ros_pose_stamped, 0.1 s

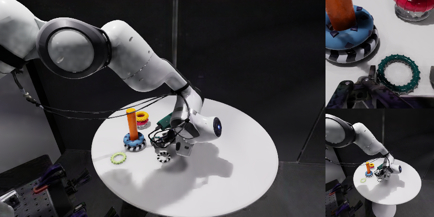R 612 11 12, -11 81 -57, 99 14 0, 80. Camera 195 -488 541, 59 65 -48, 74 -68 -1
pose: {position: {x: 0.6124, y: 0.0113, z: 0.0120}, orientation: {x: -0.582, y: -0.668, z: -0.306, w: 0.349}}
gripper: {position: 0.0804}

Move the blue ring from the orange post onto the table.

pose: {position: {x: 0.6095, y: 0.0109, z: 0.0150}, orientation: {x: -0.583, y: -0.669, z: -0.303, w: 0.349}}
gripper: {position: 0.0800}
